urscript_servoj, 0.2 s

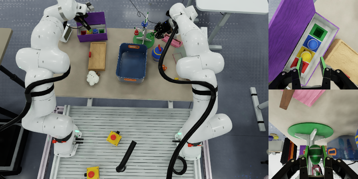R joints 18 46 -17 -75 64 104 66, 714 -153 72, -7 72 -69, -99 -10 0, 36. L joints -7 32 7 -82 -22 118 60, 726 323 110, 10 -27 -96, -77 -63 10, 50. Camera -184 -23 1149, 39 0 -92, 3 -100 2
servoj([0.3120, 0.8044, -0.2990, -1.3020, 1.1104, 1.8222, 1.1481]) # right
rq_move(151) # right
servoj([-0.1244, 0.5501, 0.1294, -1.4394, -0.3883, 2.0570, 1.0548]) # left
rq_move(111) # left

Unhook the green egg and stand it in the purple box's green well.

servoj([0.3066, 0.7838, -0.3087, -1.3278, 1.1055, 1.8122, 1.1380]) # right
rq_move(152) # right
servoj([-0.0944, 0.5117, 0.0860, -1.4591, -0.5153, 1.9635, 0.9846]) # left
rq_move(112) # left
